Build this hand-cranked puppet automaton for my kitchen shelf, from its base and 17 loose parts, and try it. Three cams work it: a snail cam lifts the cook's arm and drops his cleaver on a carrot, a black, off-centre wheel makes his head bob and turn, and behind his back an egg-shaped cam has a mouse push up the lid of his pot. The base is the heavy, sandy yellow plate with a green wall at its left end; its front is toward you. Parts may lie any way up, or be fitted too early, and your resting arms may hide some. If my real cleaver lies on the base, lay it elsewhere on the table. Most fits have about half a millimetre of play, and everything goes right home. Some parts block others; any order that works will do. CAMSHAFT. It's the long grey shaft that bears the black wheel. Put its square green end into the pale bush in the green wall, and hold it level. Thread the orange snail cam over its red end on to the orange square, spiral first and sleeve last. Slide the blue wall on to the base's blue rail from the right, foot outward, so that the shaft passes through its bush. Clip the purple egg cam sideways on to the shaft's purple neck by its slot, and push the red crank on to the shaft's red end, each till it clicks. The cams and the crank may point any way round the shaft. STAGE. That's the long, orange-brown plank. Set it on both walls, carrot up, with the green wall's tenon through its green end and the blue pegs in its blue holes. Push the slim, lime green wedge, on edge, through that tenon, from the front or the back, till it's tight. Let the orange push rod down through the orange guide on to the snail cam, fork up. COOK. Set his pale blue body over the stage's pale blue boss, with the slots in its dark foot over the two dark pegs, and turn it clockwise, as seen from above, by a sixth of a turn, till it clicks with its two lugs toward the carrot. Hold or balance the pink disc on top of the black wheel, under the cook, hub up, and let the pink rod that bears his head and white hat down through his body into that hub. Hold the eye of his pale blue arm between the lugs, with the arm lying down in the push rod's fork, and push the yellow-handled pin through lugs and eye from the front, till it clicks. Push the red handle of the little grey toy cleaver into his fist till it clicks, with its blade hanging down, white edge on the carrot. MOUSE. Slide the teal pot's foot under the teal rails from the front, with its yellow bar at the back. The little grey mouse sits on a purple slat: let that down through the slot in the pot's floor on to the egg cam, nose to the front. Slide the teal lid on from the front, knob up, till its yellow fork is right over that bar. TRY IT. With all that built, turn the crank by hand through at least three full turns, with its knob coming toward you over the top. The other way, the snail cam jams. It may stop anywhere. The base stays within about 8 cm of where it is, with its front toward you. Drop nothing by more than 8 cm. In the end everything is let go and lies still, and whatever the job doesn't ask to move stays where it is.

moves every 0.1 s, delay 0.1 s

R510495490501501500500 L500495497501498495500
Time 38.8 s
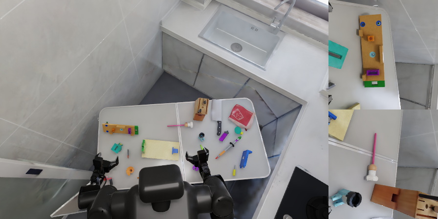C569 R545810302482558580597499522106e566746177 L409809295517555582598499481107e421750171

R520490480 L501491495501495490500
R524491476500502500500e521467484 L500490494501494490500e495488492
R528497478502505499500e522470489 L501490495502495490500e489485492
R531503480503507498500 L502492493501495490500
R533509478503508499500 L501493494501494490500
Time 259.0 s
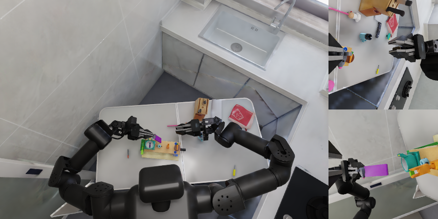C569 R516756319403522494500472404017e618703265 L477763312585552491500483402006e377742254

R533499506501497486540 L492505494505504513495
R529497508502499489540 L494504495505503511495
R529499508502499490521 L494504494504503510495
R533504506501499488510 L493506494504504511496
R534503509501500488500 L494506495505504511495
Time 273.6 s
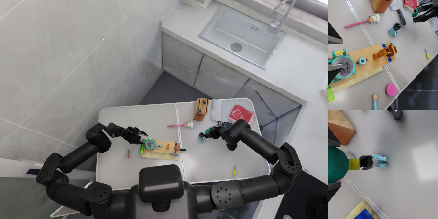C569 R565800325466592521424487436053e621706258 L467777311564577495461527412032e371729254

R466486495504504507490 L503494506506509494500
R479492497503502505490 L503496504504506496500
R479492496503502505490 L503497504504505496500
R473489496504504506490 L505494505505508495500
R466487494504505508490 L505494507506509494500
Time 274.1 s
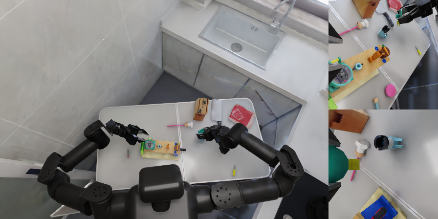C569 R550794323458586530422482440053e621706256 L469774313569572493452538421032e372731255

R479493495502503505490 L504496505504505496500
R479494494502503505490 L504496505504505496500
R472490496504504506490 L506494505505508494500
R466488492504504508490 L506494507506509494500
R478493494502502505490 L504496505504505496500
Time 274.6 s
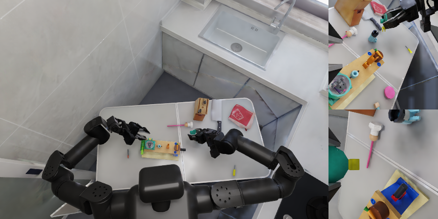C569 R536788321451578539420477444053e622707255 L471771315574566489446550432032e375734258

R478494494502503505490 L504496505504505496500
R471490496504505507490 L506495505506508494500
R464489491504504509490 L507494506506509494500
R477494493502502506490 L504497505504505496500
R478494494502503506490e498511503 L504497505504506496500
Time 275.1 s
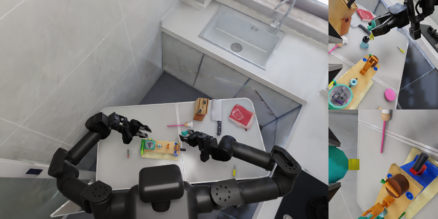C569 R523784318445570545420471447053e621709256 L474768317578561486443559443032e379737263

R472490496504505508490e497515506 L506496504506508494500
R463489491504505510490 L508495505506509493500
R477496492502503506490 L504497504504505496500
R477494493503503507490 L505498504504506496500
R472491496505506509490 L507497503506509494500
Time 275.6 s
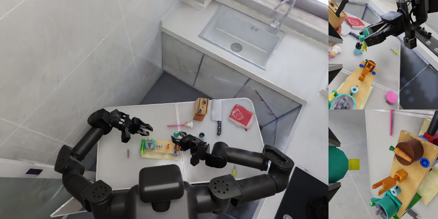C569 R511779317441558556419465452053e619716260 L476766319581555481442569456032e384740268

R469492491504504510490 L508498503506509493500
R473494491504504510490 L508499502506509493500
R477494494505506509490 L508500502506509494500
R479496493503505508490 L507500502506508495500
R486499495501503506490 L504500501504505496500
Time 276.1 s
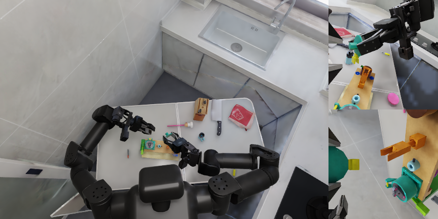C569 R498773314438542566422456456053e614725265 L480765319583549473445579474032e392744274

R490500497502502505490 L504502500503504497500
R490499498502502504490 L505502499503504497500
R490500497501502503490 L505502499503504497500
R492499498501502503490 L504502499502504498500
R494500499501502503490 L503502500502503498500
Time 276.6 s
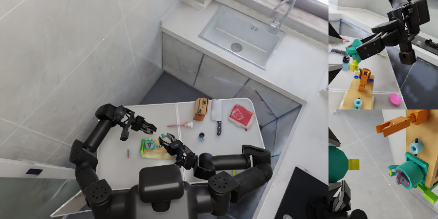C569 R493772313438536570424451457053e610732267 L481766319583546470447583482032e397745277

R494500499501502502490 L503501499502503498500
R493499499501502502490 L503501499502503498500
R493499499502501503490e494512498 L504501499502503498500
R496500499e497509496 L503502499
hold
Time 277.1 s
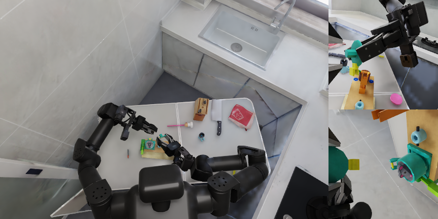C569 R491771312438532572425449458053e608736268 L483766319583544467449585487032e400746279

hold
hold
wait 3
L507504498
L513507496500499500500
L514506495
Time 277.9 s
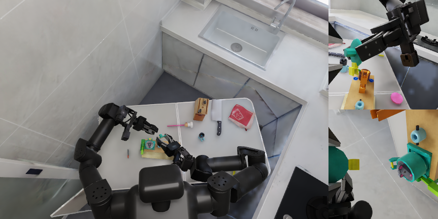C569 R490771312438532572425449458053e608737267 L485768318583545468449585487032e401747279

L508503497
L507502498
L507502498499499500500
L507502498
L506502498
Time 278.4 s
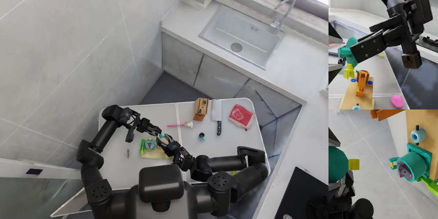C569 R490771312438532572425449458053e608737267 L489770317583545468449585486032e403749278

L506502498
L506502498
L506501498
L505500499
L502500500500499499475
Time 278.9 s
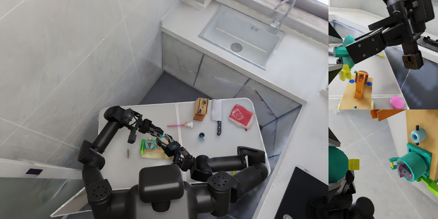C569 R490771312438532572425449458053e608737267 L491771316583545468449585486032e404750277

L501499500500499499475
L500499500500499499483
L500500500500500500493
L500500500500500500493
L500500500500500500493
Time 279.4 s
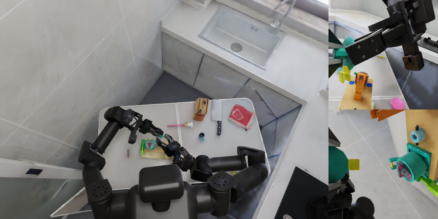C569 R490771312438532572425449458053e608737267 L492771316584544469450585486015e404751277

hold
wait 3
R500500500500500500514
R500500500500500500514
R500500500500500500511
hold
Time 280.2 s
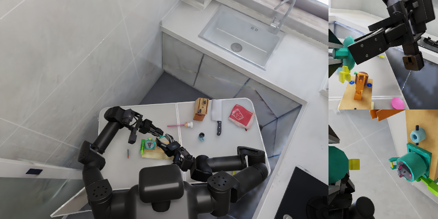C569 R490771312438532572425449458065e608737267 L492771316584545469450585486015e404751277

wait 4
R501500499
R504498495
R507497492
R515494482 L497493499504500504490
R520491474 L495485497509500507490
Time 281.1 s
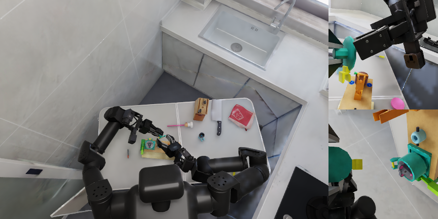C569 R493769310438531572425450457065e611734264 L491771315583547469448584487015e403750276

R519493476 L494483497509501507490
R524502485503500498500 L493493496511501504490
R531510492508499497500 L492501495514501503490
R530516495507500497500 L493502494512501501490
R529520499504500496500 L493503494511501500490
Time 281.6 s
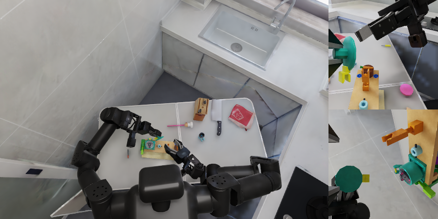C569 R506769303438525574424455452065e618726254 L488768314578559479441580505015e397749273

R529523501503500496500 L492506494512501500490
R532525503503500495500 L492507494512502500490
R530527503503500496485 L493506494512503499490
R531526504503501496485 L493506495512505498490
R530527503502500496489 L493506495511506498490
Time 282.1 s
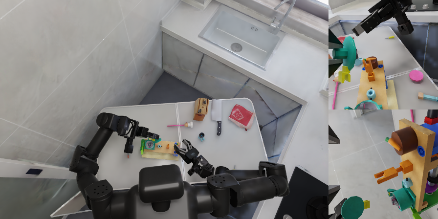C569 R520780305439523576422463449053e621721249 L484771311577563489442577526015e396753268

R530526503502500495500 L494507495511506497490
R530527504501501495500 L494507495511506497490
R529527504501500495500 L494506495510505497490e503508491
R530527504501500495500 L495506496510506497490e504506495
R530527505501501495500 L494507496509508497490
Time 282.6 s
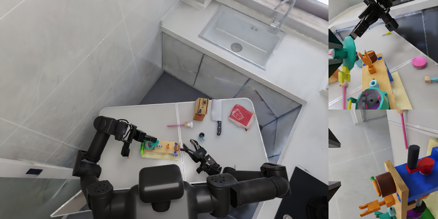C569 R534792308440524577420470447051e621721248 L481776308578562492448572547015e397756265

R529527504500501495500 L495506496508509497490
R528526504500500495500 L493505497509510498490e481485500
R528526505500500495500 L493505497509511498490
R528527505500500494500 L494506497508511499490
R527527504500500494500e498507496 L496506496507511499490e485486499
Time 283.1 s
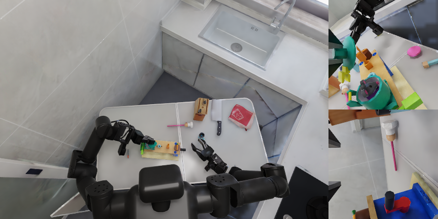C569 R548804311443528577418478447051e620723248 L479779307580559486462566565015e392752264

R527527505499501493500e498507496 L496506496507511498490e477477500
R528527506499501493500 L494508496507511499490
R526526506498500492500 L495508496505512500490
R523524507498501491500 L497506496502512500490
R519519507498501492500 L498505498501510500490e495483512
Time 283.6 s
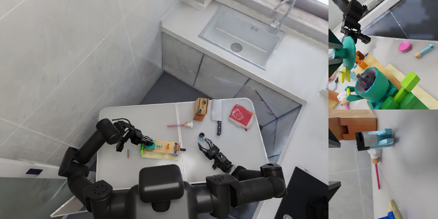C569 R561817314448537577415488448051e619725248 L477782305578558476479561577015e385745265

R515515507499500494500 L498505500501508501490e496485510
R510509504499500497500 L497504500501505501490
R506508505498500495500 L499503500501506500490
R505509506497500493500 L498504500501507500490
R505506507498501493500 L499504501501507501490
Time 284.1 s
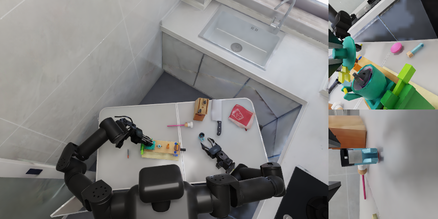C569 R565823317452545575415495448051e619726249 L476783305574559467488559580015e385740269

R504505505498501495500 L500503500500506500490
R503505504498500496500 L500502500500506500490
R504504505499500496500 L499502501500505500490
R503501504 L500503502501509500490
L499506502502514500490
